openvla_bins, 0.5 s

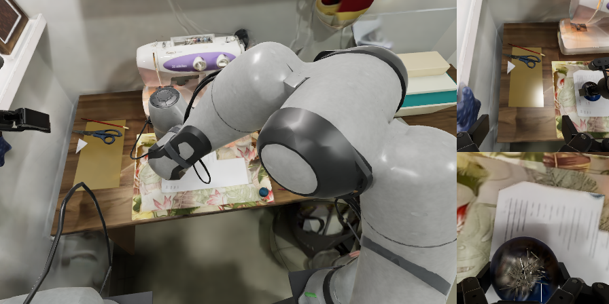R -178 35 908, -9 46 88, 96 -19 20, 79. L -405 -45 522, -7 8 99, 99 -8 7, 88. Camera 817, 3 -55 -84

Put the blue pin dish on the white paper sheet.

128 133 136 128 127 127 112 128 128 128 128 128 128 255
